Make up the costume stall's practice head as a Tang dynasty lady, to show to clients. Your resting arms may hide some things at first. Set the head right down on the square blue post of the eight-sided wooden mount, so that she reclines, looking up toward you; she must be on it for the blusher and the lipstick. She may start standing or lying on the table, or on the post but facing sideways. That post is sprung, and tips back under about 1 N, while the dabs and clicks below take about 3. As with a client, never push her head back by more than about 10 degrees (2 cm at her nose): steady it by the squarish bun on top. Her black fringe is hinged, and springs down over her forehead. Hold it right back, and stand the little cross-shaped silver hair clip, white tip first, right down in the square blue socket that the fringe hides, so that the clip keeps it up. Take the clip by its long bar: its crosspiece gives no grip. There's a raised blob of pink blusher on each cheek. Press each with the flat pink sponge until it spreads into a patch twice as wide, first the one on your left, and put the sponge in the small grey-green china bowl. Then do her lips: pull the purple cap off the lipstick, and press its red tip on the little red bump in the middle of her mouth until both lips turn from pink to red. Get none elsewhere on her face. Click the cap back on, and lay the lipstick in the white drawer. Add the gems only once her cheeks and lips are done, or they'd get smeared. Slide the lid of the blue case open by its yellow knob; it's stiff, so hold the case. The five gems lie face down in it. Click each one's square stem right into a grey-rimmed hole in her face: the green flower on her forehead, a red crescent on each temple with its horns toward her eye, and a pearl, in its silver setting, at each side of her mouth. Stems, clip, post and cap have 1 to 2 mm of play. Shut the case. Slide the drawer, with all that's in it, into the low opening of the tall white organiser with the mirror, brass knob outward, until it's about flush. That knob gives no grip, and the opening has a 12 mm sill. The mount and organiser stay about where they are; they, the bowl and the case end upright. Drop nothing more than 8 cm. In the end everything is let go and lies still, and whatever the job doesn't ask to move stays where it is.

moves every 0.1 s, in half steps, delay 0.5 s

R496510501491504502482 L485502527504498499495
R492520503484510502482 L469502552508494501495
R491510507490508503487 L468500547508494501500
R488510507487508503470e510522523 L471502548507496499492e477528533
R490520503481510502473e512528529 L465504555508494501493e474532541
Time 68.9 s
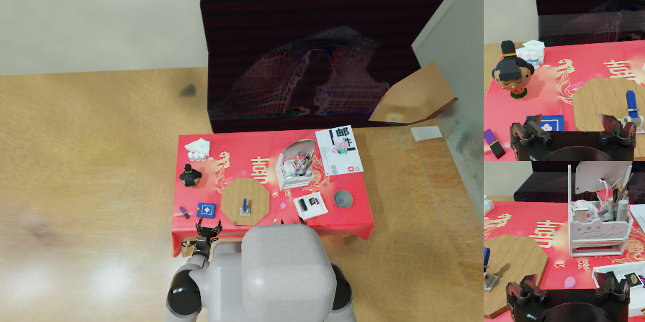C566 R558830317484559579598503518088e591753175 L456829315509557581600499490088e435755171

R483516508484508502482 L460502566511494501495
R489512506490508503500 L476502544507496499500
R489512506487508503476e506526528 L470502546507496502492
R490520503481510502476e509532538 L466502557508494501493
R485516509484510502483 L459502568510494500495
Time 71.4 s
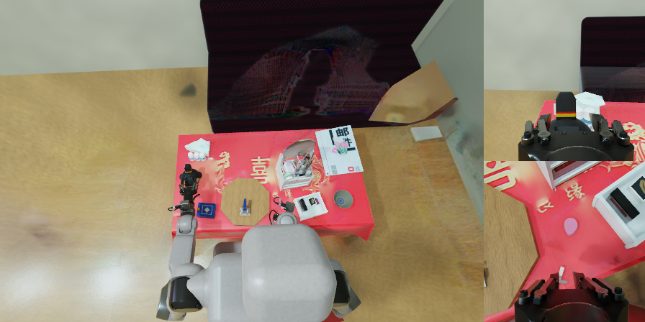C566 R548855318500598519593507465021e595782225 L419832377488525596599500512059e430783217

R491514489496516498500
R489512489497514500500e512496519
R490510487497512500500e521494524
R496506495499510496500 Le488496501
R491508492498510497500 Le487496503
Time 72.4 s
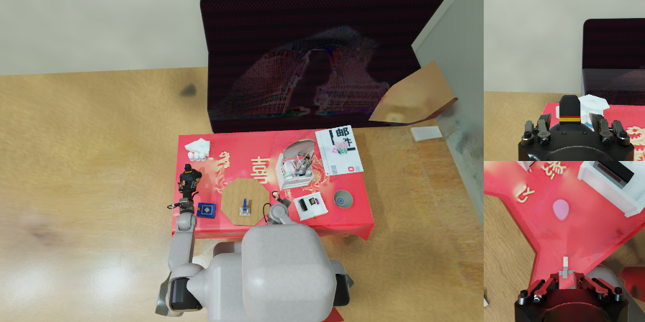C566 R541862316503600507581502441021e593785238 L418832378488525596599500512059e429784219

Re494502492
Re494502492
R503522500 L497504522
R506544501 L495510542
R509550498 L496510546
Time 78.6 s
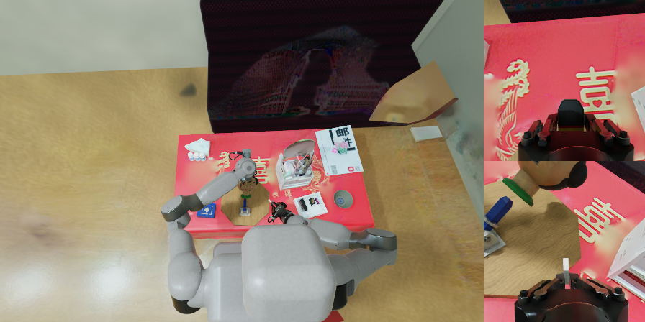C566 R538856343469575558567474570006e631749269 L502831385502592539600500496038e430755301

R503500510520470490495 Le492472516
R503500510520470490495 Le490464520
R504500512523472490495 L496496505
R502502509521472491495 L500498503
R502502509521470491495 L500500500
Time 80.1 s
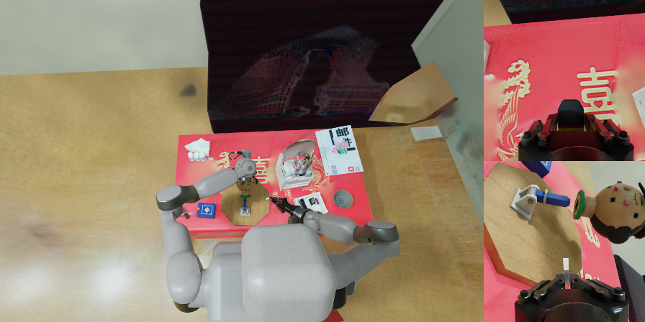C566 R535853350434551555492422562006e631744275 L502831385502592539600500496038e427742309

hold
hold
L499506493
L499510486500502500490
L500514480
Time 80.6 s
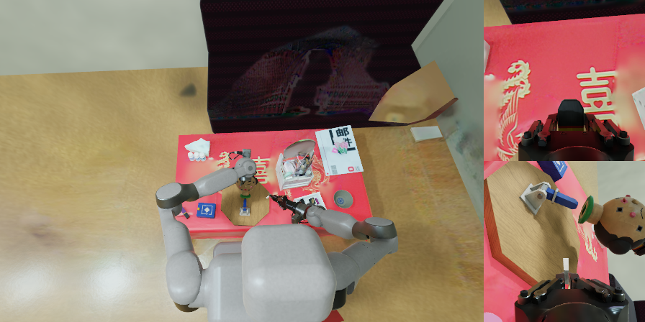C566 R535853351430549551482418554006e630744278 L502831385502592539600500496038e427739310

L500516477
L500518477e494496499
L497518477e494496499
L496518475
L498520474
L499528466
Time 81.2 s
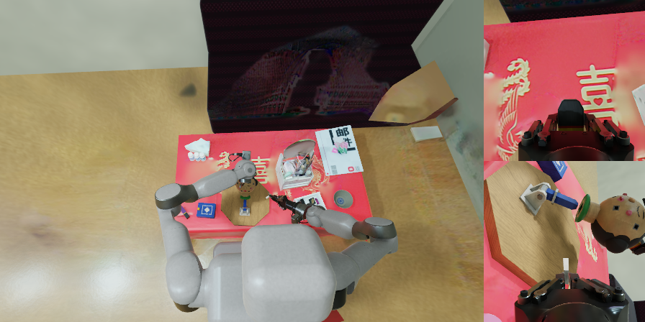C566 R535853351430549551482418554006e630744278 L502832383502592539600500495038e426740309

L497530464
L499520473
L498516478
L499510486
L498508491
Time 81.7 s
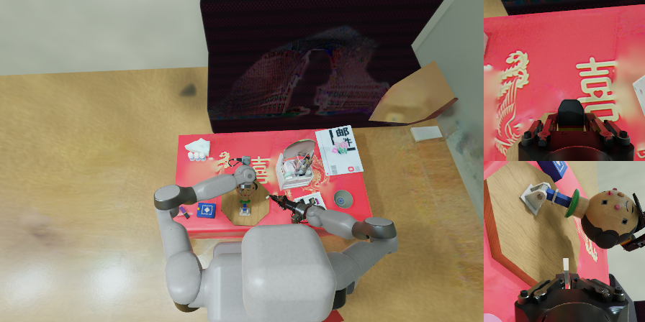C566 R535853351430549551482418554006e630744278 L501838376502592539600500495038e424741308

L499506496498500501516
L499504496498500501516
L500504497500500500514
L500502497
L499502496
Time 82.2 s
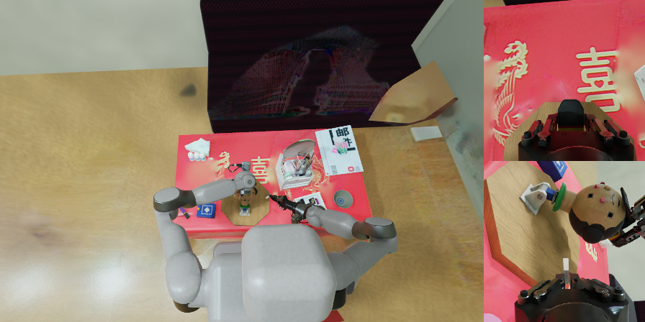C566 R535853351430549551482418554006e630744278 L501840373502592539600500495038e423742307

L499504496
L499504496
L499476486
L498450474
L502456483
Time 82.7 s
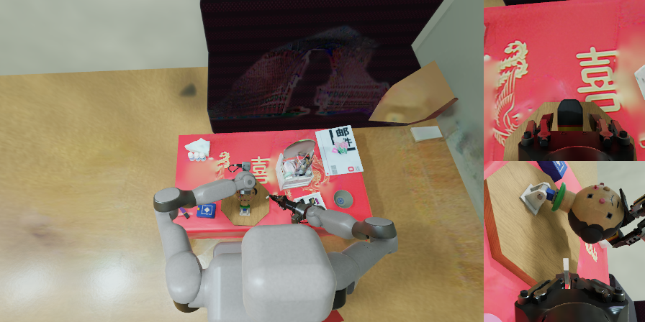C566 R535853351430549551482418554006e630744278 L501840373502592539600500495053e423742306

R490482500503496490495 L499450483499500486460
R481466502505492481495 L490434475499498473460
R465440504506488475495 L481444482501496466460e410496436
R460434501507486469495 L485472481502496463477e420508426
R456426502509484470495 L483496475499496463492
R454428500508484468495 L482500476499496463500
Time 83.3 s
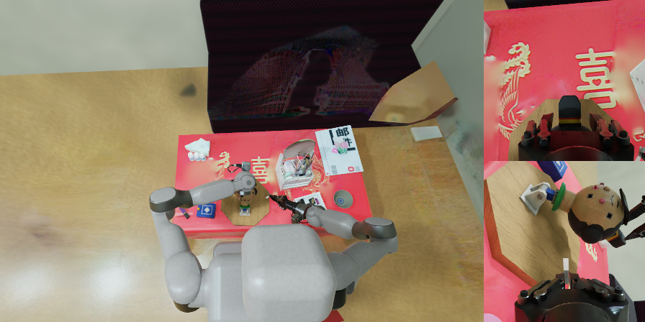C566 R535854351431552551478419554006e630742278 L502831368506592538600496495043e416740303

R457430500508486468495 L480502480502496463500
R456430502509486470495e491480527 L478504479500496464500
R454436500507484469495e481488535 L480506478497496464500
R452436504507484469495 L480506480499494463500
R455438507510486467495 L475510481500494464500
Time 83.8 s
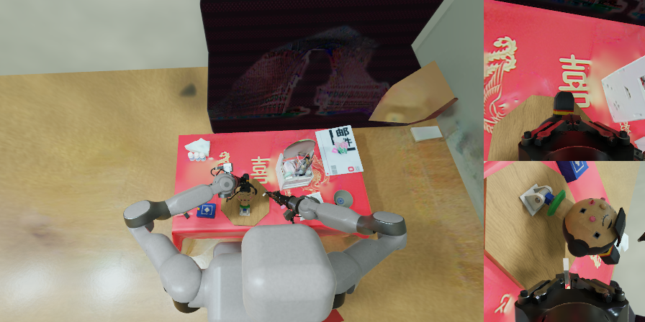C566 R528840353444568547449427545006e632733282 L498822365535584540593463497000e398738288

R457442503510486467495 L474514480499494466500
R457450500508484468495 L475514481497494464500e485514448
R459452506508484468495 L475514481497494464500e490518452
R461458505508484468495 L475516481499494466500
R462460507510486467495 L475518481499496466500
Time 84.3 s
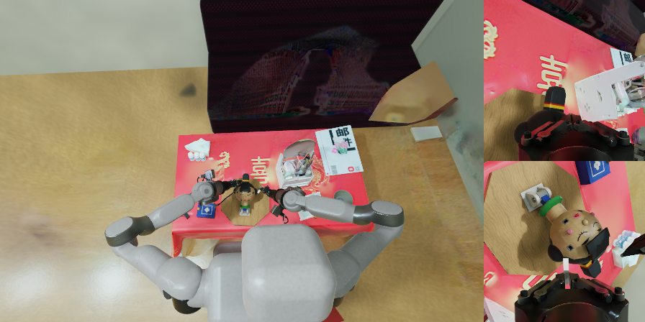C566 R519825354463580546424445534006e627727293 L496821360561566543574433499000e387738273

R464464505509486465495 L475522481499496466500
R466466509507486469495 L476524483498494468500
R479478509505492481495e449482532 L486522485497496480500
R485484507505494484495 L487526487498498484500
R485486504504492482495 L491522489499498483500
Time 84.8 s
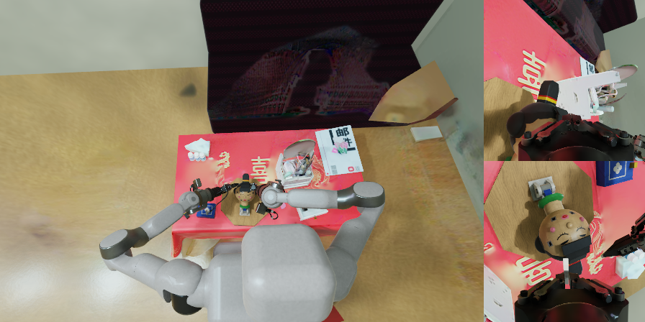C566 R509814354485586548405473518006e609721311 L492821356580538546543410500000e385742262

R482482506505492486495 L490530487496498485500
R489486506503496488495e456458522 L493526488497498487500
R492492503501496492495e462454519 L494520492498498491500
R493490508504496495495 L495522491498500494500
R498494504502498493495 L497520492498500494500
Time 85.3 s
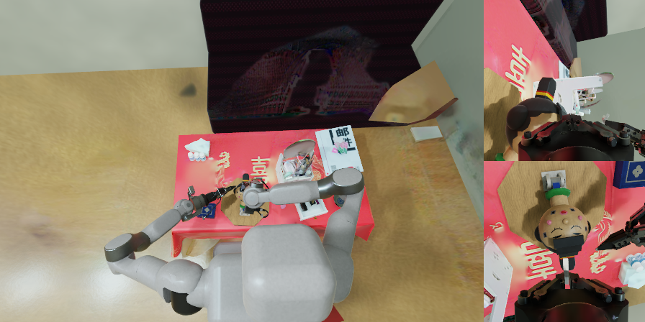C566 R504808355496586551401490510006e595716320 L489824355585522548525403501000e387746260

R493494501501498492495e466470511 L495524491498500494500
R492494503502498493495e467464510 L497520490
R496494508 L498516491
L501508494e504510492
L501506494e504510492
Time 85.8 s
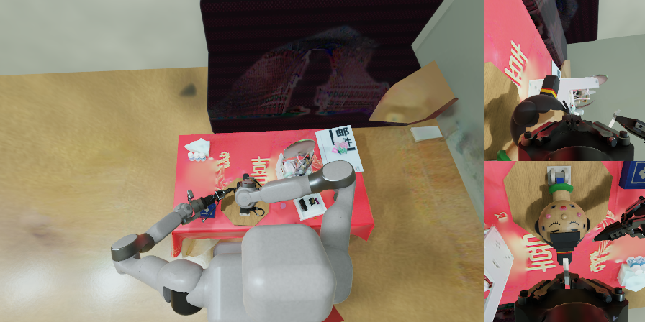C566 R502806355502585552400497507006e586709325 L488827354586515549516401501000e389751260

L499506496
L501506494
L501506494
L502506496
L502506496
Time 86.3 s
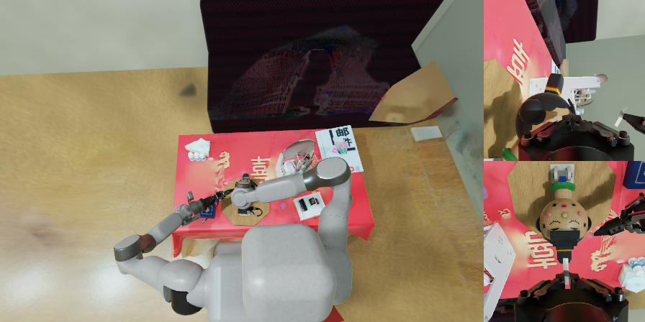C566 R501805356504585553400501506006e582705326 L488829353586514549515401501000e391753260

L501506494
L501506494
L501506494
L501504494
L499504496
L500504497
L500504497
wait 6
L516502498500500497500
L529504495502500496500
L535502496
Re491476502 L530500497
Re490472503 L526496498
R498496501 L525494496
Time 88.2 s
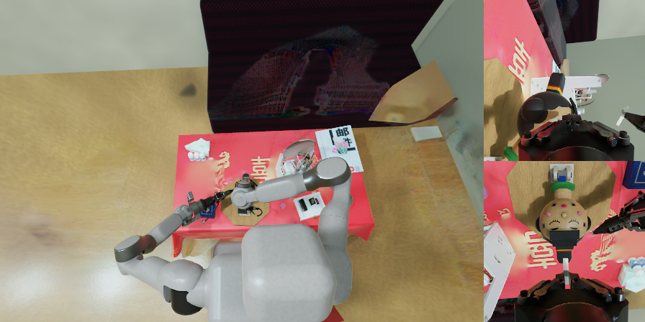C566 R501805356504585553400500506006e581705326 L489830352586514549514401502000e392754260

L519476505
L515460513
L509450528
Re493484501 L505454539
Re491482502 L502466549e509504515
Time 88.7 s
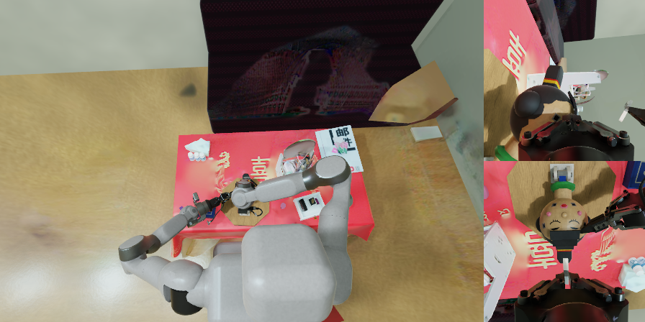C566 R502805356504585553400500507006e580702326 L496830352586512549514401501000e393756260

L502476554e516510521
L501492557
L501504557
R499520511 L500514548
R500540523 L499520541
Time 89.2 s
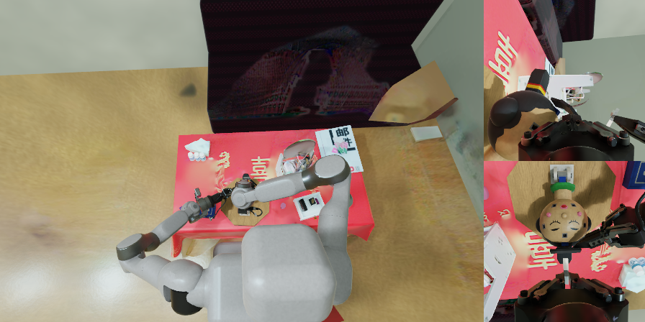C566 R501805356504585553400500507006e579701326 L498822358587513548513401502000e393755263

R503552530 L498514524
R503548530500502497495 L497504510
R504534522 L497498502
R502528519 L497498502
R501526517 Le498490514
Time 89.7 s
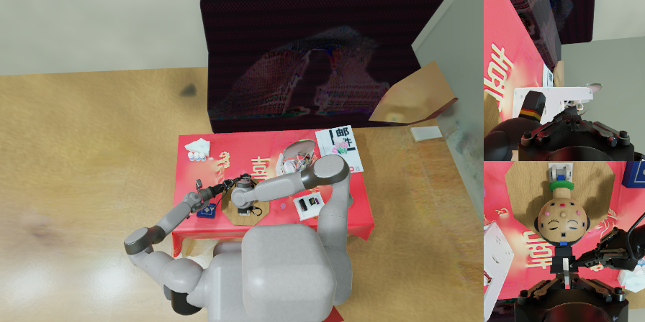C566 R501809358503585553400500506006e578701327 L499823369587512549513401501000e398758268

R502526516 Le498490514
R503520513e503530498
R503516510e505530496 L498498504
R502512506 L498498504
R501512504500502500495 L497498502
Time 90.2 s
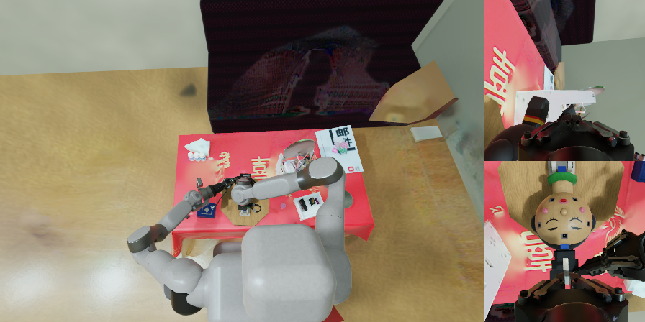C566 R501818363505585553400501507006e577707327 L499824370586512549513401502000e400759270

R500512503
R497514500
R500512500e502522496 Le499492511
R500508500e503520498 Le499492511
hold
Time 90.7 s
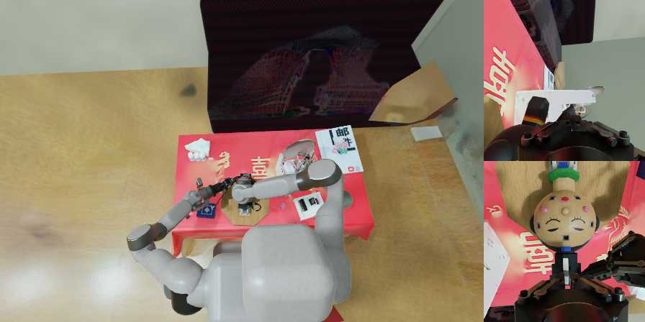C566 R502822365505585553400501507006e577712326 L499824370587512549513401501000e399757271

hold
hold
hold
hold
hold
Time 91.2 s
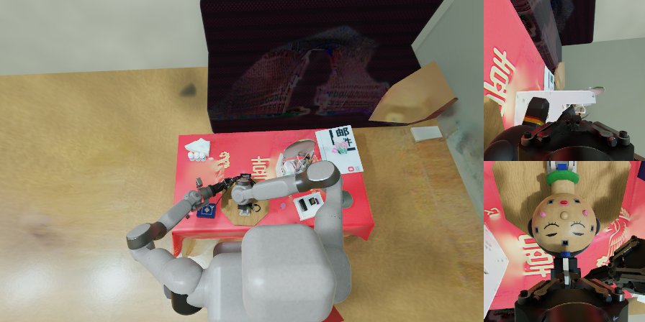C566 R501824365505585553400501508006e577715326 L499824370586512549513401501000e399757272

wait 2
R502502499
R500504497
R501504494
R499506493
R500506490
R499508488
R498504491e500514497
R498502494e502512499
R498502497
hold
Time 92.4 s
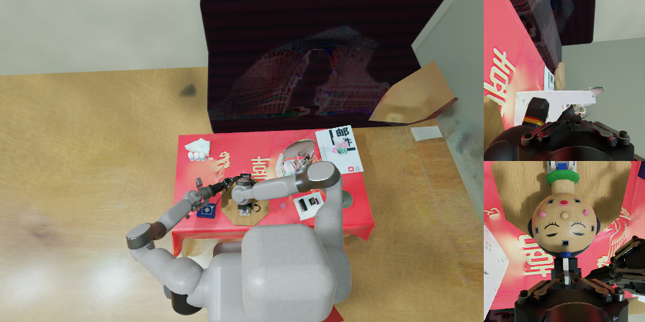C566 R502825364505585553400501508006e577715326 L499824370586512549513401501000e399756272

hold
hold
hold
R498504494
R499506488
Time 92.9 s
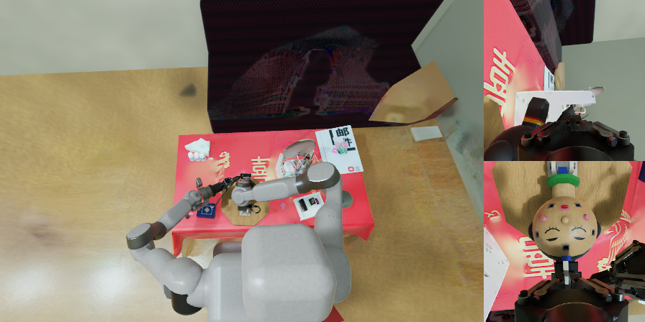C566 R502826363505585553400501508006e577717326 L499824370586512549513401501000e399756272

R499506488
R499508488
R500508487
R499506488
R499504493
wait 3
R500500497500500500514
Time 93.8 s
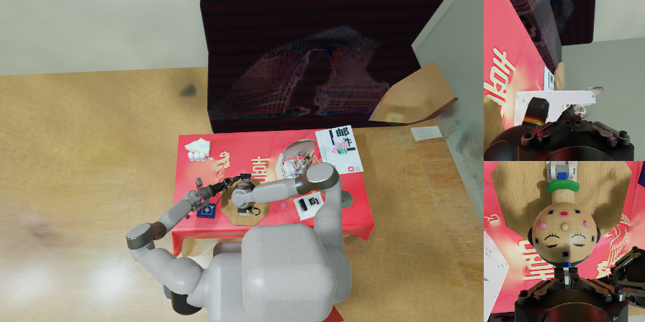C566 R501827361505585553400501508006e577718326 L499824370586512549513401501000e399756272

R500500497500500500511
R500500497500500500508
hold
hold
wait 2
R499476486 L498494494
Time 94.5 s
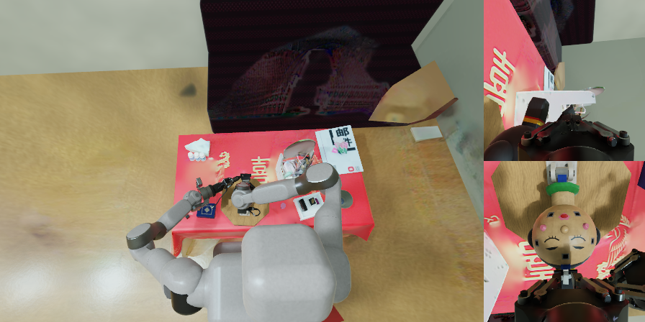C566 R501827361505585553400501508016e577718326 L499824370586512549513401501000e399756272

R498452471 L493488488
R494448472 L492488483
R494458476 L495490481
R497478487 L498490478
R498492497 L500492477
L500496477
L500496474
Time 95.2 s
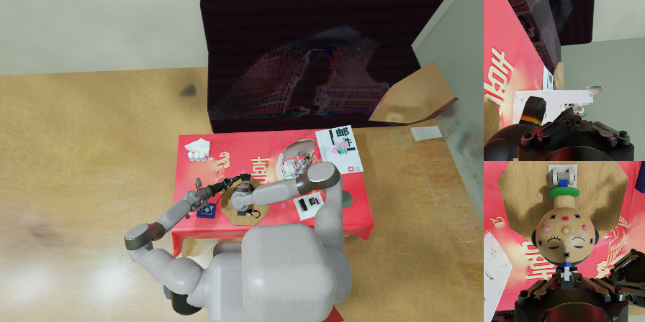C566 R501820356505584553400501508016e577715326 L498822369586512549513401501000e397755270

L483500485
L471502495
L467506500
L472506499
L483504501
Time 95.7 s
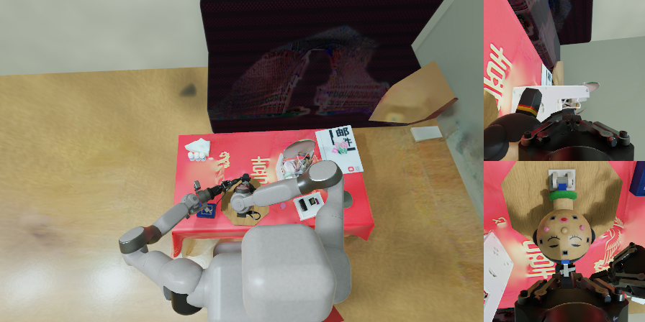C566 R501818355505585553400501508016e578713326 L497819364586512549513401501000e394753267

Re494490502 L486504501
Re494490502 L487502500
L483502501
L483502501
L483502501
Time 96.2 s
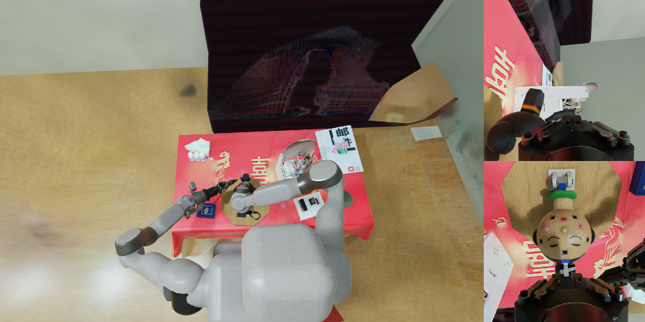C566 R501818355505585553400501508016e578713326 L491820363586512549513401501000e392751266

L488502501
L493502501
hold
hold
hold
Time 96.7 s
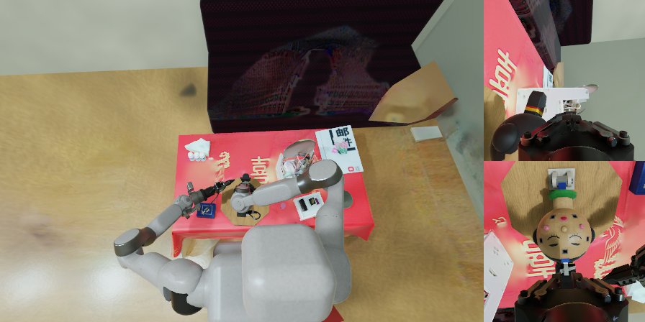C566 R501818355505585553400501508016e578712326 L488820363586512549513401501000e391750265

hold
R509506498496508508507
R518512496494514515507
R529518495492520522513
R528520491491524527510
R531520491491526527515
R528520491491524527510
R529520492491524527517e579556449
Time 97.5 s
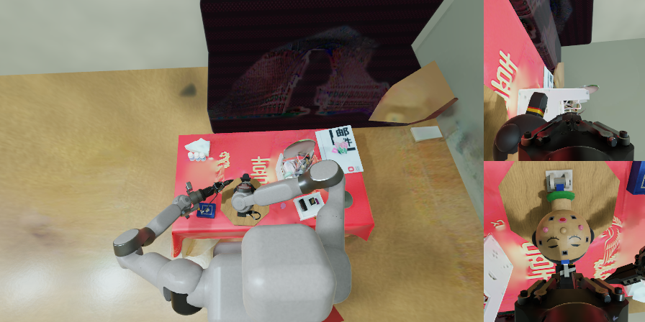C566 R503819355503586551401496513021e582714325 L487820363586512549513401501000e391750265

R531520491491526527513e579560441
R527520489491526527509
R527518492491524527500
R528518494491524527500
R531518494491526527500e559544429
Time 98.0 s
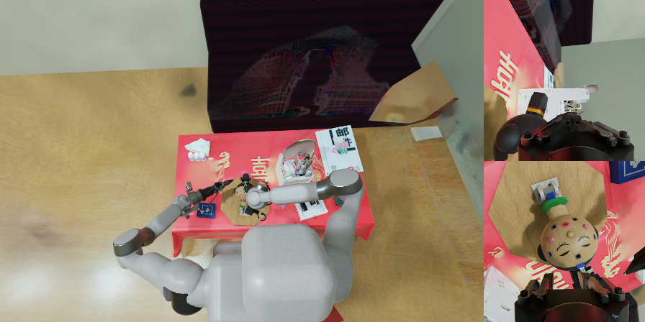C566 R510824354492589545410474535042e600722316 L487820363586512549513401501000e391750265

R529518492491526527500e555544427
R530520489490524526500
R529520492491524525500
R529518495492524526500
R532522493491526527500e537524431
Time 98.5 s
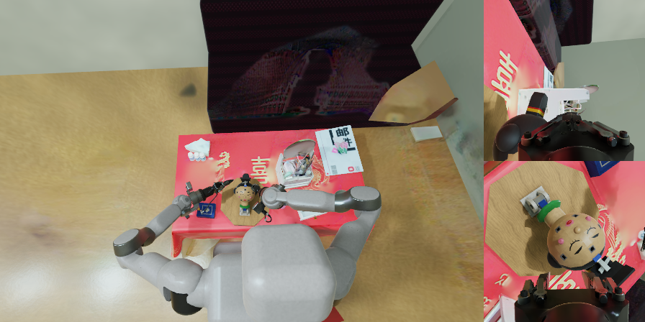C566 R517829352479588542430457556050e617732302 L487820363586512549513401501000e391750265

R535522493492526526500e533522431
R534524491491526525500
R534524491491526525500
R535524493492526526500
R538526491491526525500
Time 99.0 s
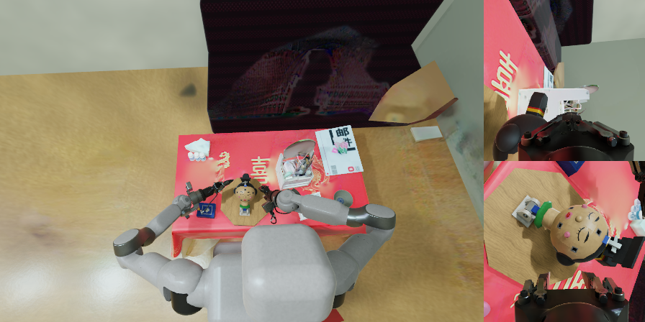C566 R524834350465584541460447575050e628738284 L487820363586512549513401501000e391750265

R538528491493528523500
R537526492493528523500
R537530486492528522500
R538528491493528523500
R535530486493528523500
